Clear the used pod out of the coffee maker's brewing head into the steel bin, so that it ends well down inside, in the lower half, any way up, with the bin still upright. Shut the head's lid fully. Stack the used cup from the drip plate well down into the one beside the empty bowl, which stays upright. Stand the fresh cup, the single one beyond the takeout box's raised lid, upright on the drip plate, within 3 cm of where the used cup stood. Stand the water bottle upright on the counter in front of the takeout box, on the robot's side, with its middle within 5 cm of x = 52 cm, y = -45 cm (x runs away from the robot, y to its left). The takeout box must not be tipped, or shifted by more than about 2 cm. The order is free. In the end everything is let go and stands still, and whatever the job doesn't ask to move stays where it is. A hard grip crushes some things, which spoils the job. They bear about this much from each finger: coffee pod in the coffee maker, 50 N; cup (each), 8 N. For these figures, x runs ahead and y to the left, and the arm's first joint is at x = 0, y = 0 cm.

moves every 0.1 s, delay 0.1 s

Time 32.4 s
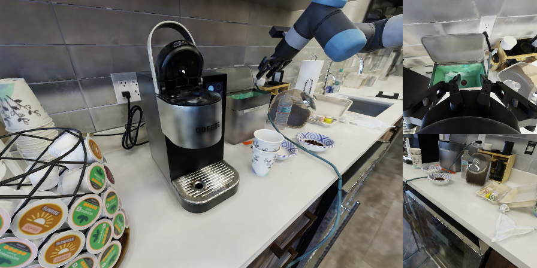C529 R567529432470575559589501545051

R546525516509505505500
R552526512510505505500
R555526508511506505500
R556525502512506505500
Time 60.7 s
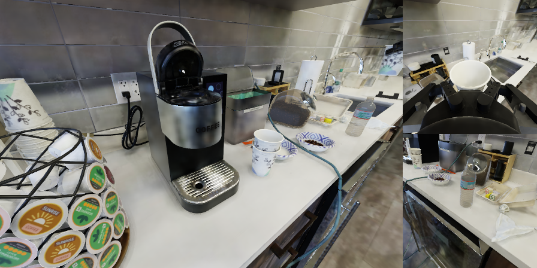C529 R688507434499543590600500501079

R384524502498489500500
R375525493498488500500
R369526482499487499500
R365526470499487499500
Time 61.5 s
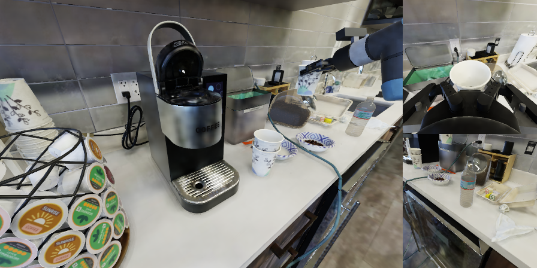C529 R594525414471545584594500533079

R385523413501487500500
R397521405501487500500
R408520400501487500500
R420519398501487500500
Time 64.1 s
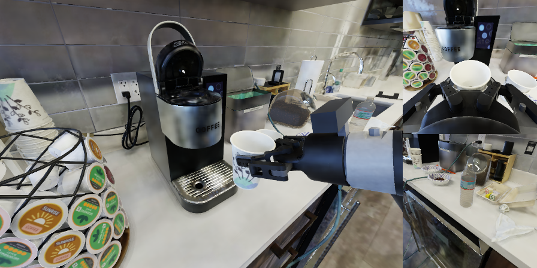C529 R523551322439540568574500567079

R500517504
R500517504
R500515503
R498514505
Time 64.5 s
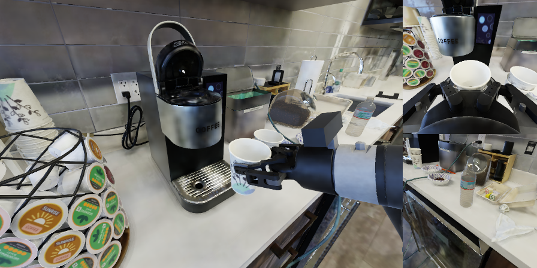C529 R523557323439540568574500567079

R496513506
R494514508
R494513508
R494512508
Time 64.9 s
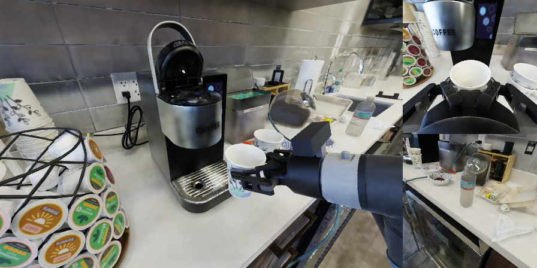C529 R522562325439541568574500567079

R491507510
R489503511
R487501512
R487502511
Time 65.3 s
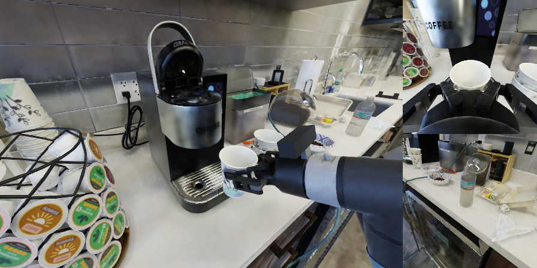C529 R518564329439541568574500567079

R490501508
R490501509
R490501510
R487502512
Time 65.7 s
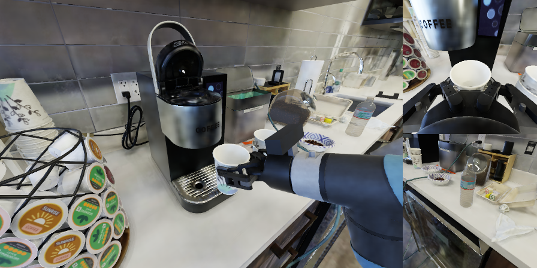C529 R514565332439541568574500567079

R488501511
R490501508
R492505507
R493510507
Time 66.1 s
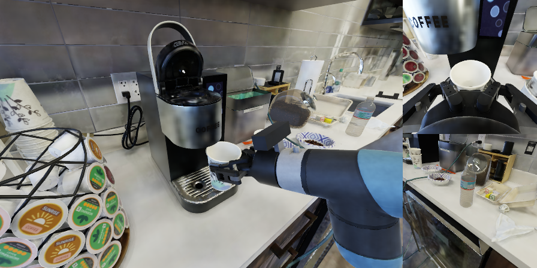C529 R511566335439541568574500567079

R492513508
R494508505
R497504503
hold
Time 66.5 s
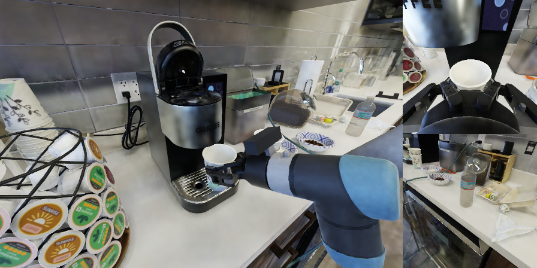C529 R509569336439541568574500567079

R499500501500500500506
R499500501500500500506
R500500501500500500505
hold
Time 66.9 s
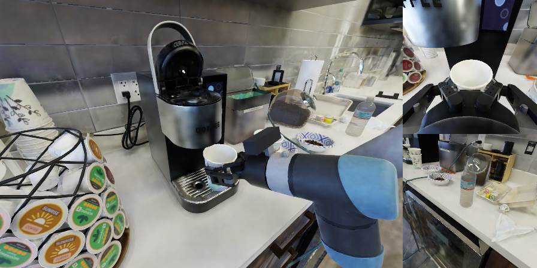C529 R509569337439541568574500567085

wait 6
R504498495
R507496491
R510494488
R510493488
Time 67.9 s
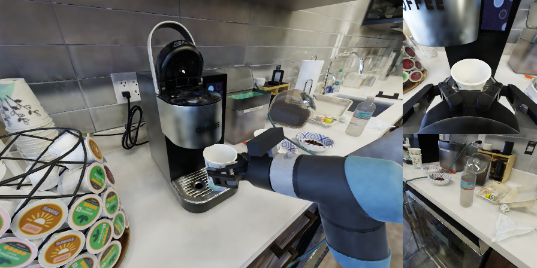C529 R511569334439541568574500567085

R511493488
R511493488
R511492488
R508493490
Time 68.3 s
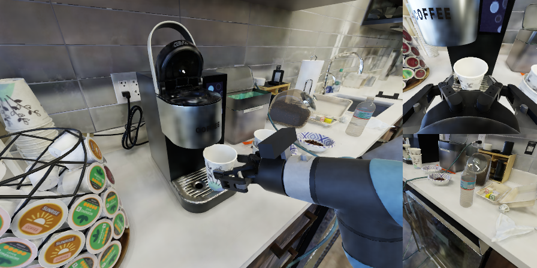C529 R515567330439541568574500567085

R515479482
R522466474
R523452474498500499489
R517452482497500498489
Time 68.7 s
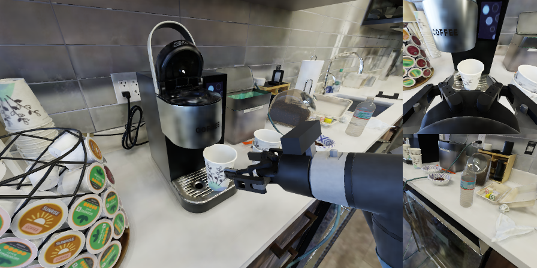C529 R521557323439542567574500567084

R509451493494501496471
R504453499493501494481
R498452504492501493463
R496453504493501494478
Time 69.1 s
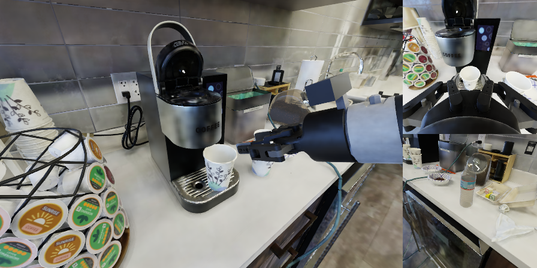C529 R523540322443552564575499566053

R490451506493501494468
R485449507493501494482
R477447509493501495478
R471447509494501496491
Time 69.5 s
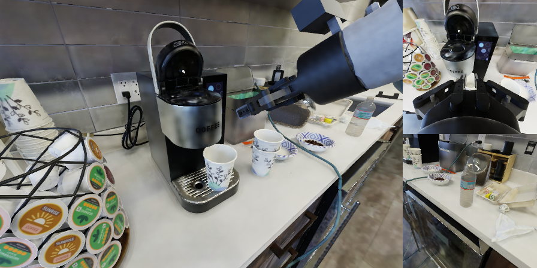C529 R518523325449562559575499566020

R467449511495501496493
R465452512495501496500
R464456517494501496488
R463458522494501496488
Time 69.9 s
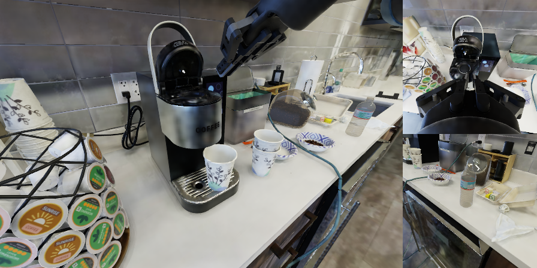C529 R505505329453569556576500565011

R464462529495501496489
R464465533495501496500
R465468536495501496500
R465469537495501496500
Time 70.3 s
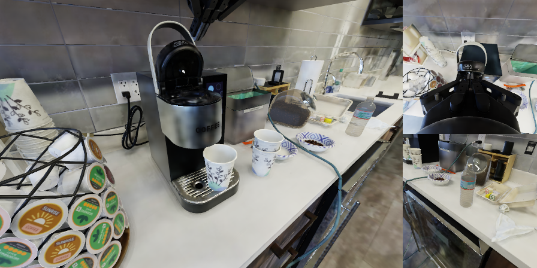C529 R492491341457575551577500564001

R478481524497501497499
R491494510
hold
hold
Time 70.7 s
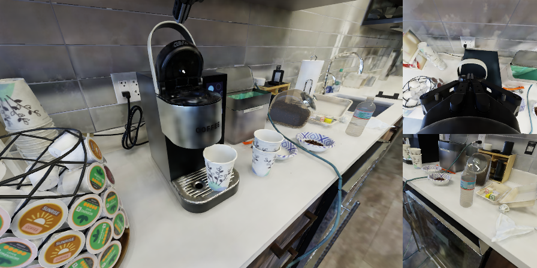C529 R487486347460577550577500563001

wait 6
R497502504
R494505508
R491508512
R493507509
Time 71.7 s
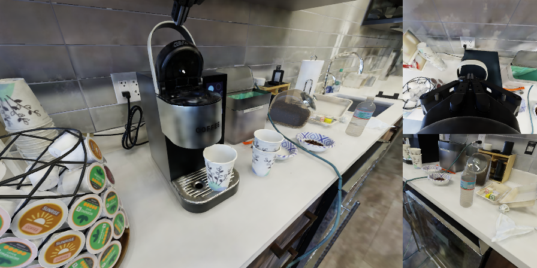C529 R485487349460577550578500563001

R494509509
R494511509
R493514511
R495511508
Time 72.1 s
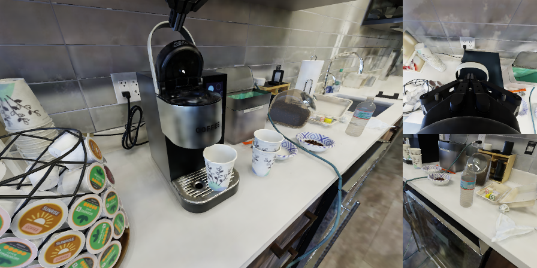C529 R483490352460577550578500563001

R495512507
R495515507
R494519508
R496517506
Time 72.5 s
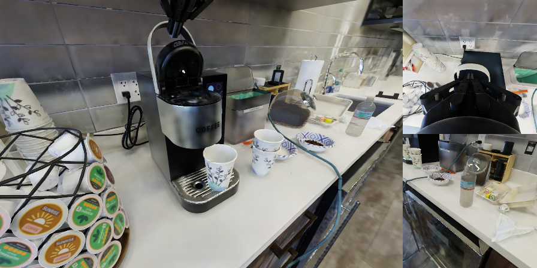C529 R482493354459576550578500563001

R497515504
R501511499500500500499
R504508495501500501499
R507504491504500503499
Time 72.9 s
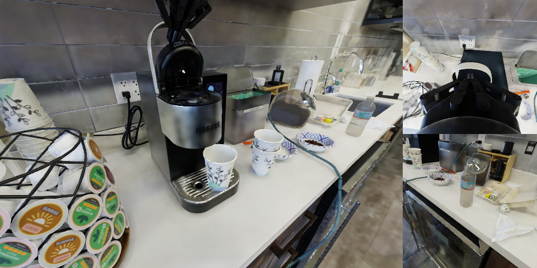C529 R482497354459576550578500563001

R508501489506500505499
R509499487507500505499
R509500486507500506499
R509501486508500506499
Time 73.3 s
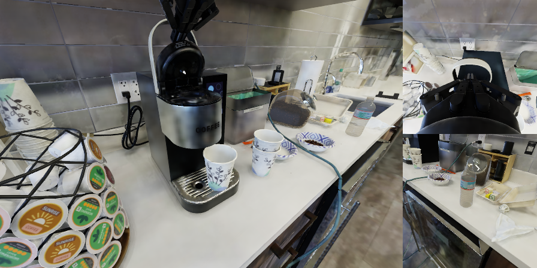C529 R485496350454569557578500563001

R510502486508499506499
R509504487508499506499
R509505487508500506499
R509505487508500506499
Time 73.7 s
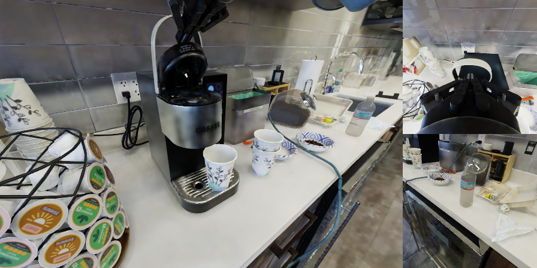C529 R488497345448558563578501563001

R509507487508500505499
R509508487508500505499
R508508487507500506499
R508510488507500506499
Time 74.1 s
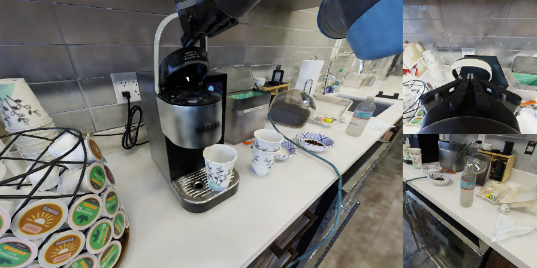C529 R491498340444547569578500563001

R508511489508499506499
R508512489509500506499
R507513489508500505499
R506515490508500505499
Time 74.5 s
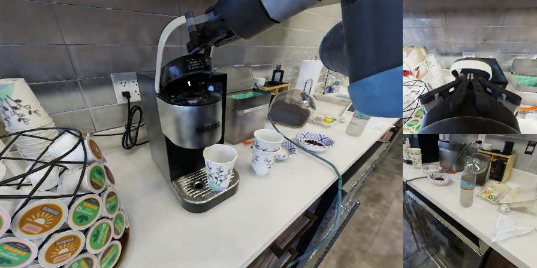C529 R494501336441534573578501563001

R506516491508500505499
R505518492507500505499
R505518492507500505499
R504519493507500505499
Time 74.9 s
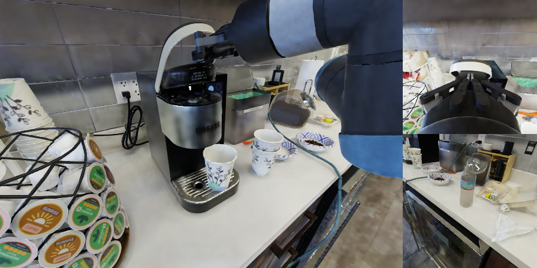C529 R496504333438522576578501563001

R502517495504500502499
R500514498
R499510500
R499510500
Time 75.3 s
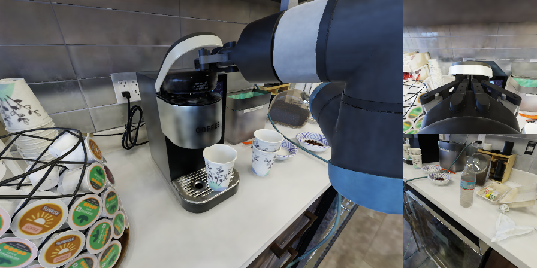C529 R497507332438517577578501563001

R508498490499500498514
R516485479497500497506
R521480476494500494524
R521482480492499493514
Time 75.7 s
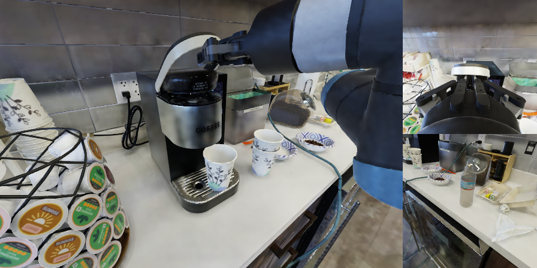C529 R502502326438521576578500563009

R521485483492499492537
R521484483492500493529
R520484483491500493537
R521483483491500493526
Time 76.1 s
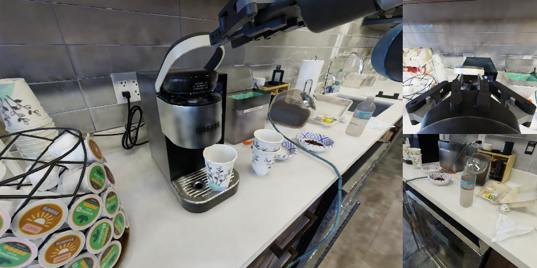C529 R509496321441535573578500563046

R521482482491500493539
R521481483492500493530
R513488489494500496519
R505494495498499498507
